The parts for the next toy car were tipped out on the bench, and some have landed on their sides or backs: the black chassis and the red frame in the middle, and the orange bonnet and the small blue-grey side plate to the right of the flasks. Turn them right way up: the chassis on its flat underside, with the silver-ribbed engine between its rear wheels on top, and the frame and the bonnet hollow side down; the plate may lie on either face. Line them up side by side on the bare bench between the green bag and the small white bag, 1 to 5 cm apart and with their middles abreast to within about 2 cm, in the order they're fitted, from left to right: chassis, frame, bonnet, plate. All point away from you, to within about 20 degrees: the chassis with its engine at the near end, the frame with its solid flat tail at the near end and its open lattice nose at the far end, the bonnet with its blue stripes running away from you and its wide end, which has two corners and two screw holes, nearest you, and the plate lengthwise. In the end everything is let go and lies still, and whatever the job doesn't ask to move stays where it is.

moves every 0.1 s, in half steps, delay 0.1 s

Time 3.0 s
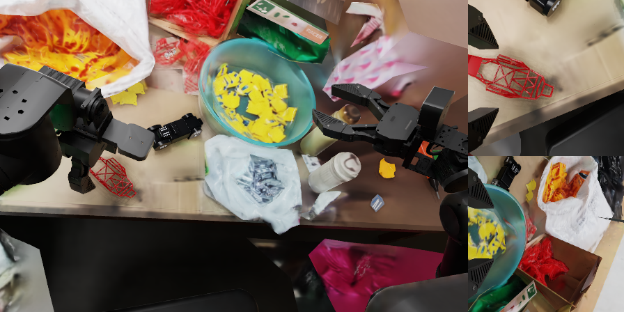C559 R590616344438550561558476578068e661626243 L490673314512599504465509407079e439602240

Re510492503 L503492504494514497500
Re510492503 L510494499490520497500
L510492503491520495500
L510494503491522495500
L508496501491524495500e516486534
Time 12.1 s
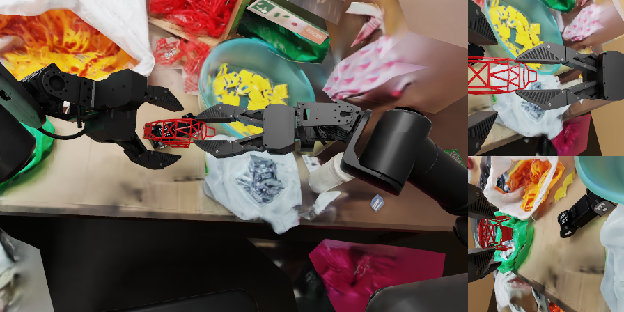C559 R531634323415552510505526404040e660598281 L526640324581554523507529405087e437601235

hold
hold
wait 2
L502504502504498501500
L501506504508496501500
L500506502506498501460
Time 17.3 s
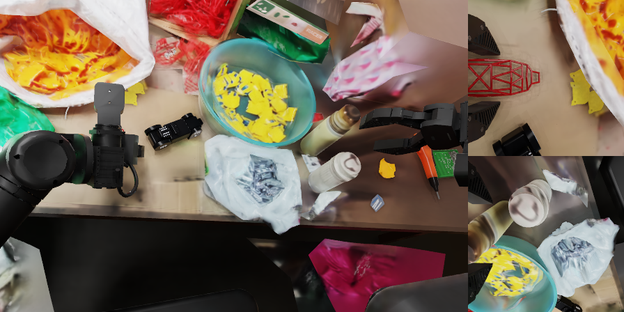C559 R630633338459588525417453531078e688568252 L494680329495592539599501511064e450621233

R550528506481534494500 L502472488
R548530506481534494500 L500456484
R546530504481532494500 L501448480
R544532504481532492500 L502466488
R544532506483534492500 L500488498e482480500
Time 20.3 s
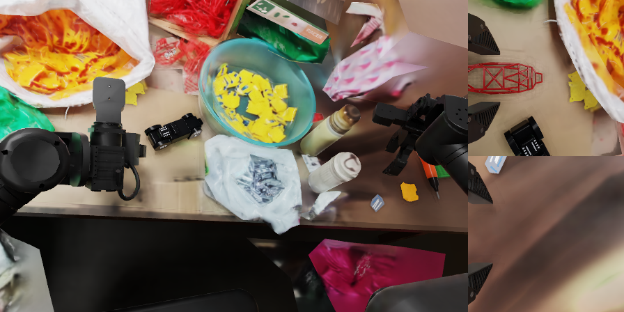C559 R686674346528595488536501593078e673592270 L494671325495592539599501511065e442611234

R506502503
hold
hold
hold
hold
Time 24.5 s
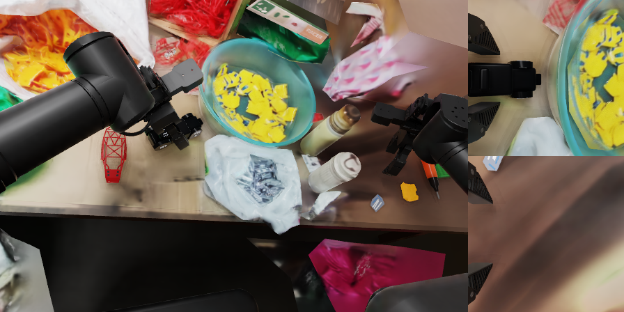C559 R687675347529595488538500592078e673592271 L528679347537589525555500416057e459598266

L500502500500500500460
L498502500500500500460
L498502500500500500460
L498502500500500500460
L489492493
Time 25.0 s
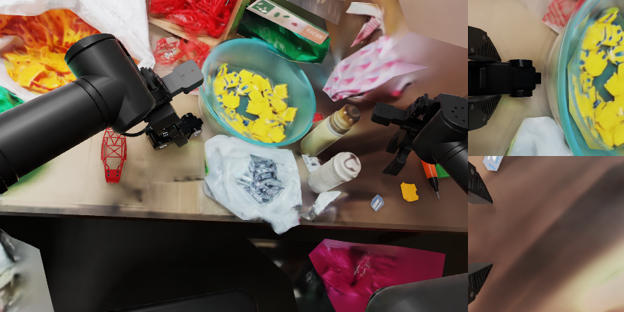C559 R687675347529595488538500592078e673592271 L528679347537589525555501416044e459598266

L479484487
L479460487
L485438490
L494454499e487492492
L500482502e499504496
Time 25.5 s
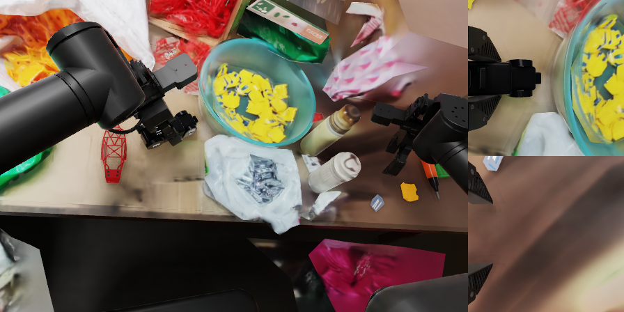C559 R687675347529595488538500592078e673592271 L523672345537590525555501416044e455595264

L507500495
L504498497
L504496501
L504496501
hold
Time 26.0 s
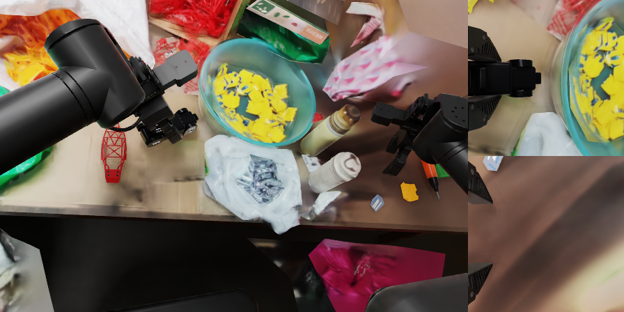C559 R687675347529595488538500592078e673592271 L524671345537590525555501416044e454595263

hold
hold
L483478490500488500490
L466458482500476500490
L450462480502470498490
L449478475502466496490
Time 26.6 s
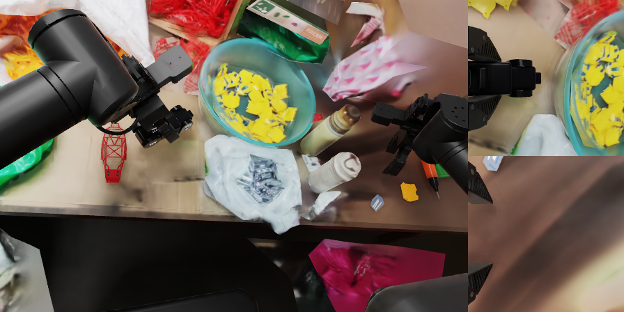C559 R687675347529595488538500592078e673592271 L519666342534589529564500423044e451596260

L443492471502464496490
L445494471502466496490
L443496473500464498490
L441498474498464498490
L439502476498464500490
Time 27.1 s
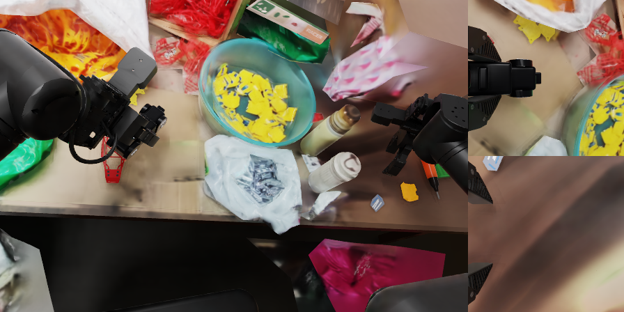C559 R687675347529595488538500592078e673592271 L504663334524588540587499451044e442602245

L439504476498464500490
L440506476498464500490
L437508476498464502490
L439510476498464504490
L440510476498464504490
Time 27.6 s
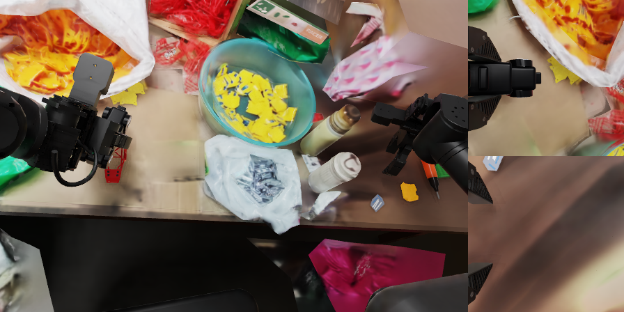C559 R687675347529595488538500592078e673592271 L489663329511589544598499479044e437602234

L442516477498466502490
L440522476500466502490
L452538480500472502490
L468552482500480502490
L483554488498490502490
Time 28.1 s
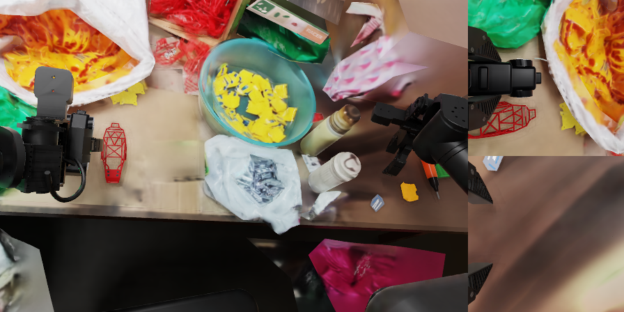C559 R687675347529595488538500592078e673592271 L475670325495589545600500509044e433601224

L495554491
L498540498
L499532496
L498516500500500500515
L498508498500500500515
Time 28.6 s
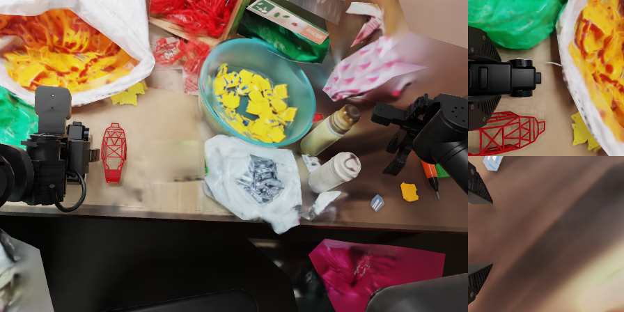C559 R687675347529595488538500592078e673592271 L474679323495590544600500510044e434604222

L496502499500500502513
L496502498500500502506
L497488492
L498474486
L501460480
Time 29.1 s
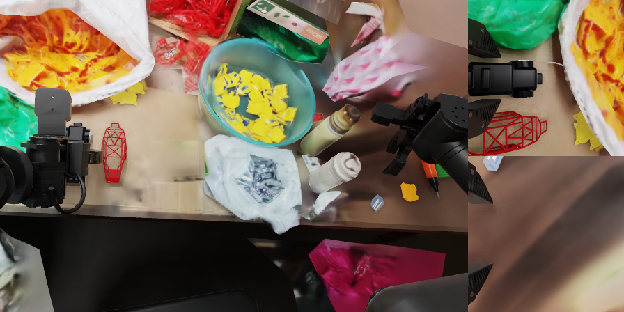C559 R687675347529595488538500592078e673592271 L474676322495590544600501510057e433603222

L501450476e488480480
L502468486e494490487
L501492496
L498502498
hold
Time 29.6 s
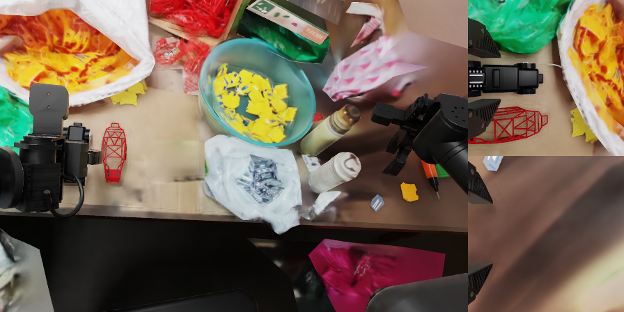C559 R687675347529595488538500592078e674591270 L475670319495589544600501510057e432600219

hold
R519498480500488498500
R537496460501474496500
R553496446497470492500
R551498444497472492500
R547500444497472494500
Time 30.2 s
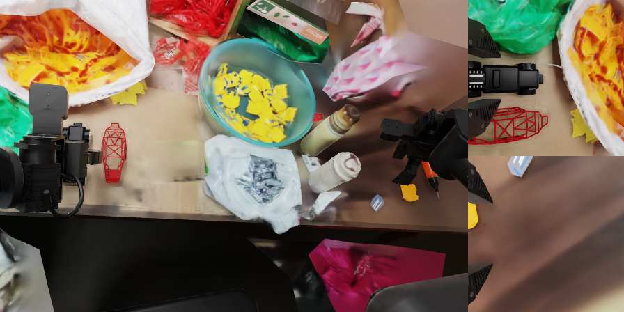C559 R695674339534594495520498598078e681584261 L475670319495589544600501510057e432599219

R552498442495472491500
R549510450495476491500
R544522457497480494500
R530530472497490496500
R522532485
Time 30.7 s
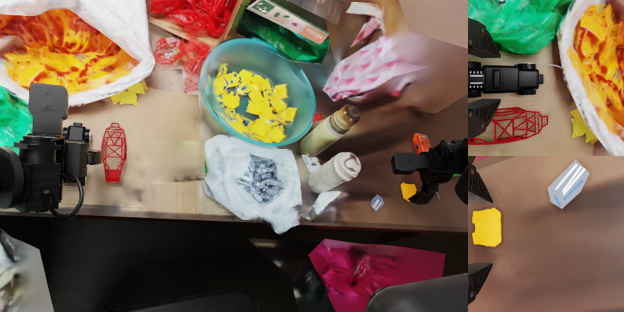C559 R706677329540592500501499600078e687575252 L475670319495589544600501510057e432599219

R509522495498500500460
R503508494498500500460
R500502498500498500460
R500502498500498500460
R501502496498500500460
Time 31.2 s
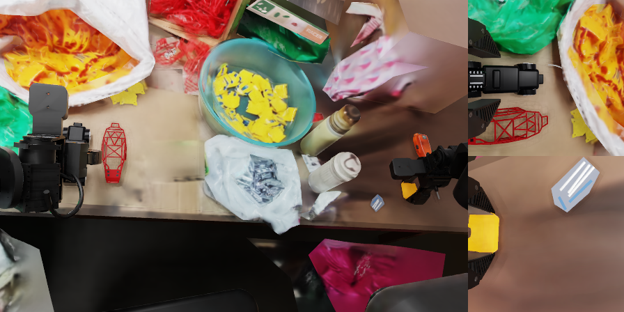C559 R707679329540592500501499600052e687576252 L475670319495589544600501510057e432599219

R501502496498500500460
R500502498500500500460
R500488498
R500476500
R502458502
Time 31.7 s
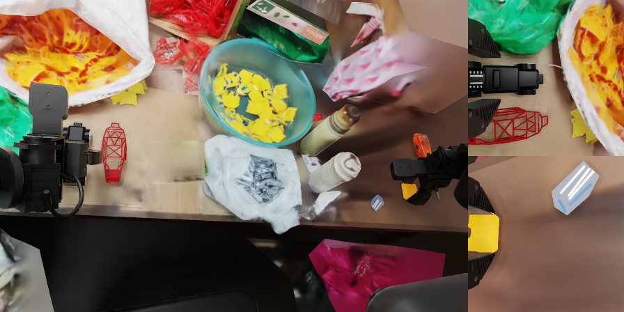C559 R707679328540592499501500600052e687575252 L475670319495589544600501510057e432599219

R499444504
R499460506
R499484506
hold
hold
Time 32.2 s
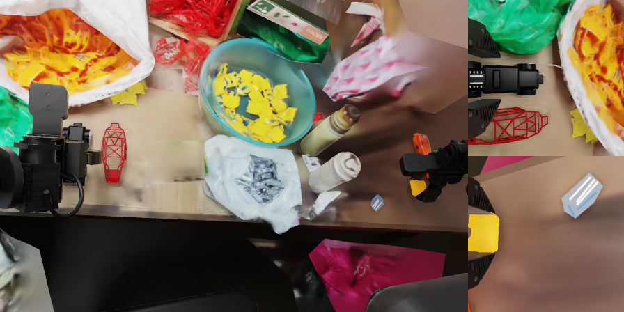C559 R707671329540591500501500600052e688571250 L475670319495589544600501510057e432599219

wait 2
R476480501503496508490
R454460500504494519490
R449448504506492519490
R469464506507496511490
R463466503506494513490
R450460500506492519490
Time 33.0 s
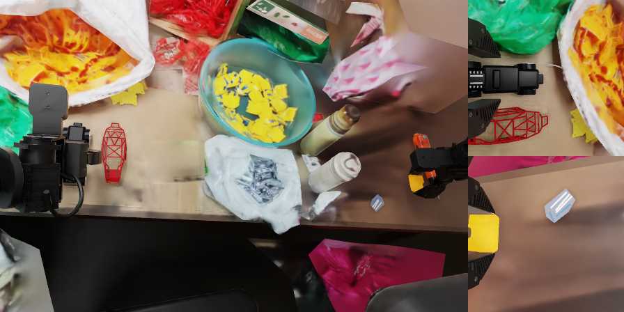C559 R695663328526596505496496600052e690563245 L475670319495589544600501510057e432599219

R447452501508492519490
R467468502504496513490
R466468502504496513490
R450460500506494517490
R445452501510492519490
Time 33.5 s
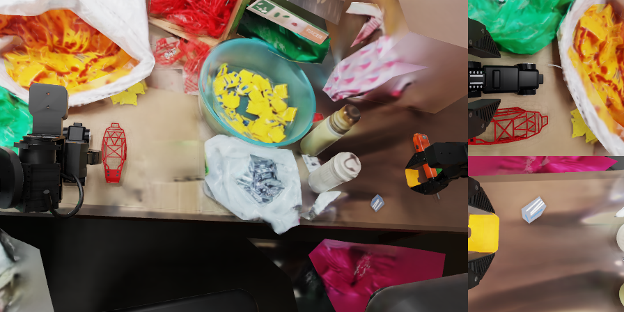C559 R684654328512599509492492599052e690557241 L475670319495589544600501510057e432599219

R465468504506494513490
R468470500504496513490
R450462500508494517490
R443454501510492519490
R464470499506494513490
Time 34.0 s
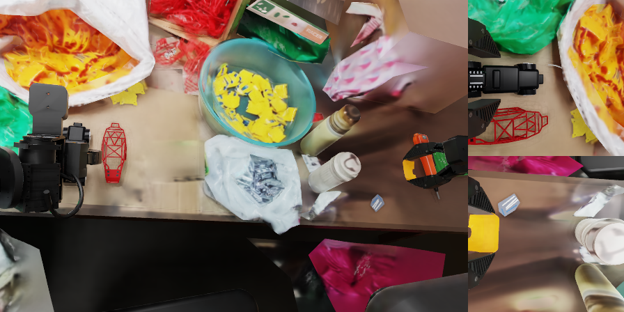C559 R671645328496599516488484598052e690552235 L475670319495589544600501510057e432599219

R466472500506496513490e496480487
R450464498508494517490e496478485
R452464498508494515490
R450468500508494517490
R444468499510494519490
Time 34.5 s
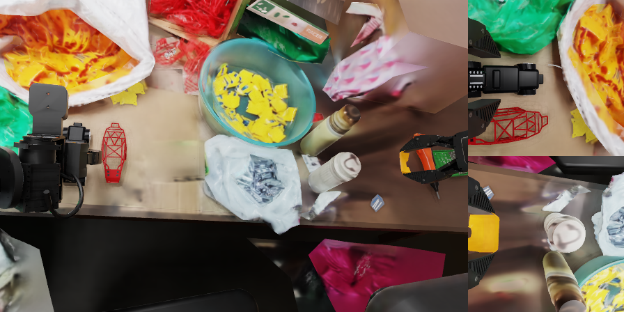C559 R659636328480596522486475596052e689548231 L475670319495589544600501510057e432599219

R442468499510494519490
R440470496510494519490
R438474498510494519490
R438478496510494519490
R436480496512494520490
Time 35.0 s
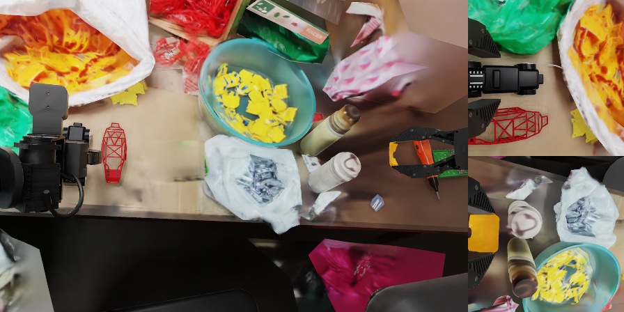C559 R643629328462588528486464592052e689548227 L475670319495589544600501510057e432599219

R436480496511496522490
R434482494509496521490
R436486494510496519490
R434488496512496520490
R432490495511496522490
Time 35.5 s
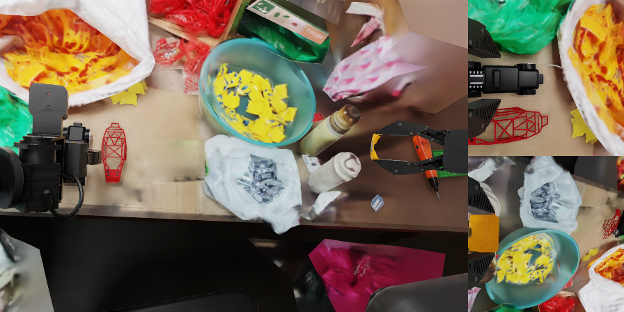C559 R626624327445576535490452587052e690549226 L475670319495589544600501510057e432599219

R430492493509494521490
R430492493509496521490e502506514
R430494493510496519490e502506518 L520480503497512490500
R431500489510496519490 L538460505494526481500
R429500491509496521490 L537448513499528480500
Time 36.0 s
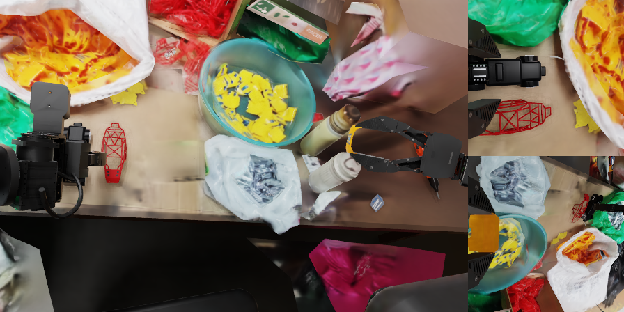C559 R608620327431560541498441581052e690551229 L478668318502591542600496503057e432599220

R429502489507496521490 L537450513501528480500
R431502491510496519490 L541456509501530480500
R431504491510496519490 L539456511501528478500
R429504489509496521490 L539456511503528478519
R429506489509496521490 L539456511505528478519
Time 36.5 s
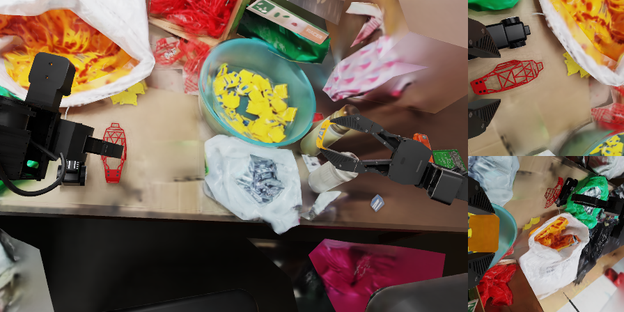C559 R589619325419539545508433573052e691560237 L491656320534587536593474473061e432597226

R429508489508498519490 L541456507503528478515
R429508491508498519490 L541456507503528478506
R429508491510496519490 L541454507505528476500
R433510491510498519490 L542456505507528477500
R434512494508498519490 L542458503507528477500
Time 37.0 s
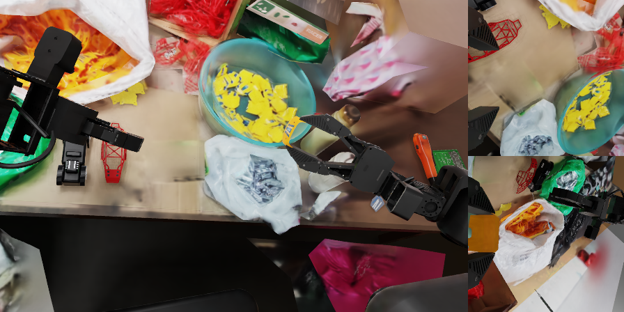C559 R572619324414521546518428567052e689570247 L501645321558577528577459451076e434597232

R432514493508498519490 L544458504507528477500
R432514493508498519490 L542458503507526477500e505490521
R431514491508498519490 L542458501507526475500e507494521
R432514493510500519490 L538462501507526475500
R432516493510500519490 L542462503507524475500
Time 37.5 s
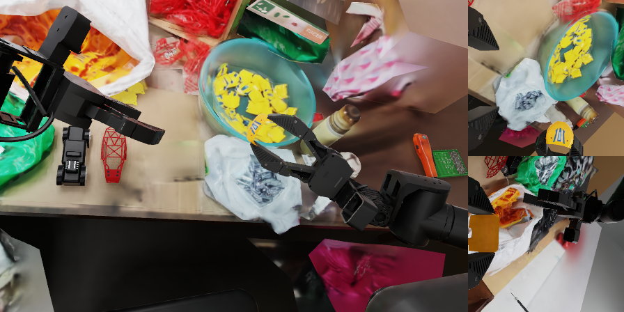C559 R555620323411500546531427560052e682586259 L512634322579559515551448431076e436597237

R460514495503498510490e472554513 L524478503506512487500
R464514497503498510490e473550507 L522482503506510487500
R464508501506502513490 L526476501506514483500
R456512494504500513490 L528480500506514483500
R476508497501500506490 L516488500503506490500
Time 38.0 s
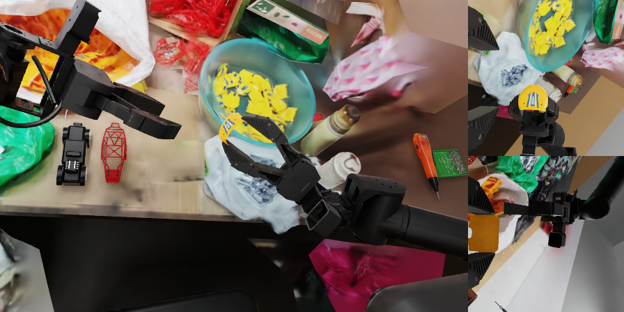C559 R542622321412485545541428556052e673600265 L521626322590543505530446421076e439599241

R482510500501500504490 L514494500503504492500
R480506499503500504490 L518494500503506492500
R478508497501500506490 L518494500503506492500
R484506498 L514494500501504494500
R486508498501500504490 L512496500501504494500
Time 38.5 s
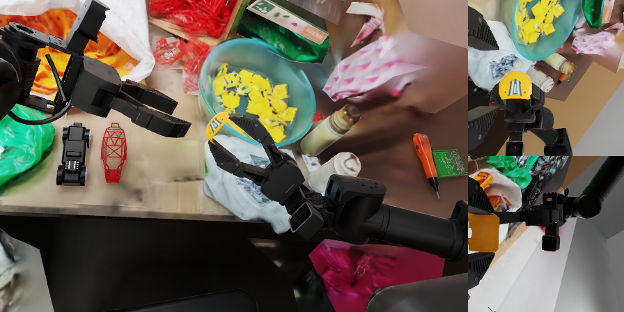C559 R537623321412481544543428555052e668605267 L524624322593537503524447419076e440601243

R488506498 L512496500501504494500
R488508498502500502490 L512498500502502496500
R488506498501500504490 L512498500502502496500
R490506499 L508498499
R496506499 L504500499
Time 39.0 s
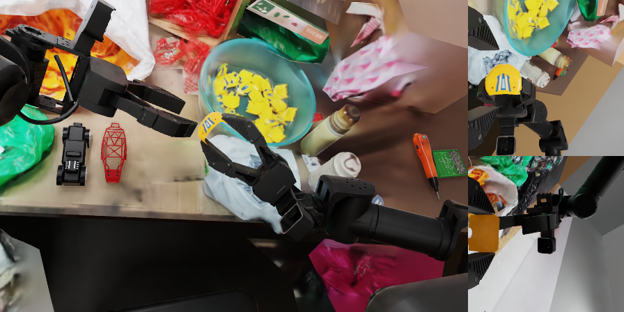C559 R534623321413477544546429553052e665608268 L527622322594534501520447417076e442602244

R500504500
R500504500
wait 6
L524508501498502500500
L548516502496504499500
L548518500
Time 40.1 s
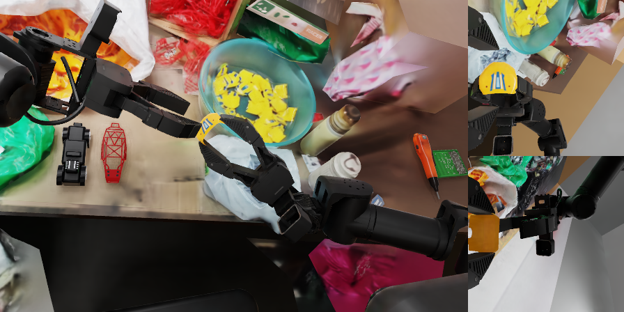C559 R534624321413477544546429554052e664609268 L531623322594533500519446418076e443603245

L536514501
L518508498500500500460
L509504495498500500460
L502502498498500500460
L500500500500500500460
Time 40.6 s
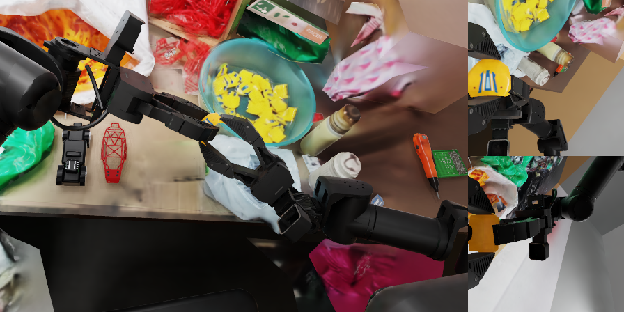C559 R534624321413477544546429553052e664609268 L537626323594533499518446418051e446606247

L500500500500500500460
L500500500500500500460
R500500500500500500528
R500500500500500500528
R500500498500500500524
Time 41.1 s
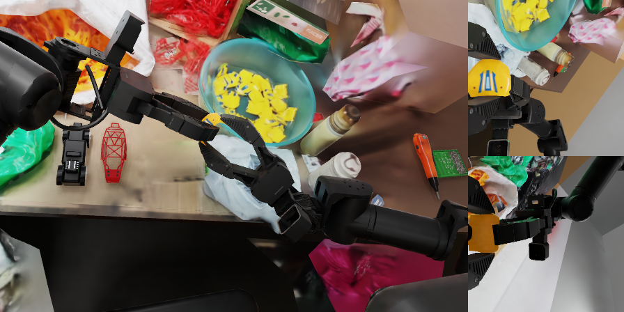C559 R534624321413477544546429553061e664609268 L537626322594533499518446418051e446606247

R502500498500500500511
R526508487
R551514476
R566518476499500494500 L490526503504502515490
R567514482495498489500 L481552506510506530490
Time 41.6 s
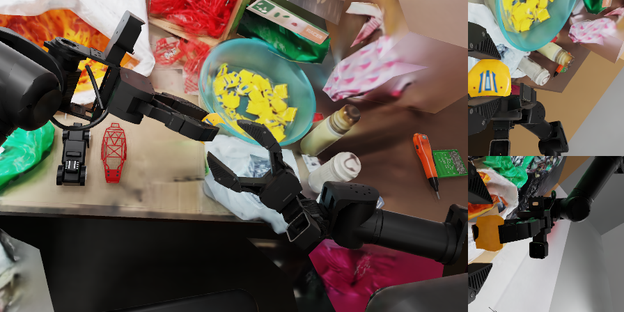C559 R541625318413477544546429553078e668606265 L536627323594535499519446418051e446605248

R569506493494498483474 L477558505512510534490
R571504499495498479474 L479556505512510532490
R572498501495498477479 L479556505512510532490
R572498503495498477492 L479556503512510532490
R572494503495496477500 L479554505512512534490
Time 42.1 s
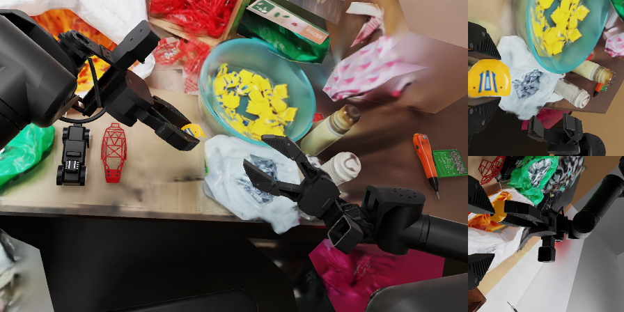C559 R558628316410495542532426559054e681591258 L530643325579561498527463411051e446601251

R572496505495496477500 L479556503510512534490
R574494507495496477500 L481554504510512532490e514500516
R572494507495496477500 L479556503510512532490e514502516
R571494509495496477500 L482554502510514532490
R572494507495494477500 L480554501510514532490
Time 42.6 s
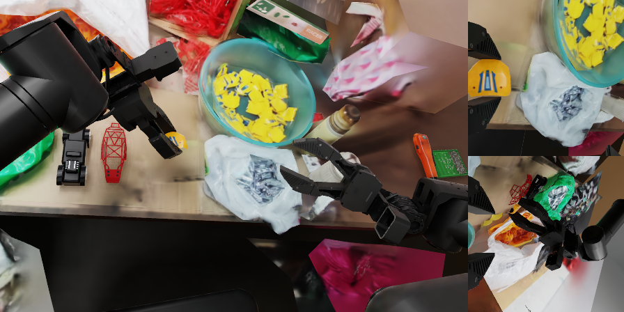C559 R576629316409517537513425565053e688573249 L524658327557582499526481405051e448600255

R573494509495494477500 L479552503510514532490
R575496512495496477500 L479552503510514532490
R573498511497496477500 L480552501510514532490
R573498511495494477500 L480556501510514534490
R573500509495494477500e497460490 L484552502507512525490
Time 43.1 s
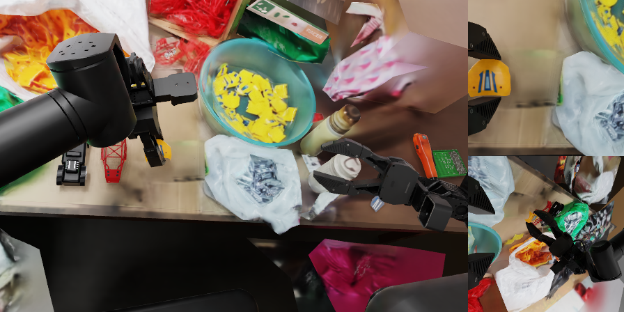C559 R594629316412538529493430571053e690562241 L517672328531595502517496402051e451598260

R575500512497494477500e497460494 L490546501504508517490
R574512505493494475500 L490536503503504508490
R574512507493496475500 L498528500
R572512507495496475500 L498516502500500502515
R572514507495494475500 L500506500500498502515
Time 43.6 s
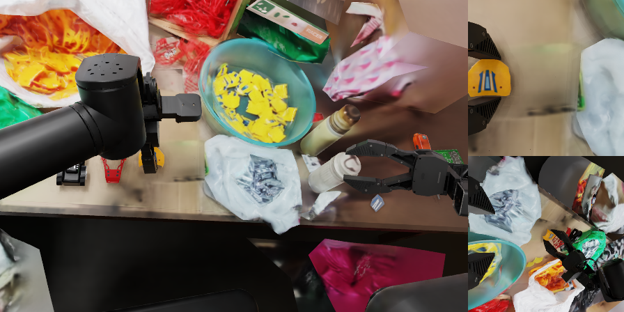C559 R614632317423560520472439574053e690555240 L515682328521598503512501401052e454599262

R570516507495494475500 L500500500500500500512
R567518509495496475500 L500498500500500500505
R568522507495496475500 L494470501
R568524507495498475500 L488442498
R556524505497498477500 L480428501e477478491
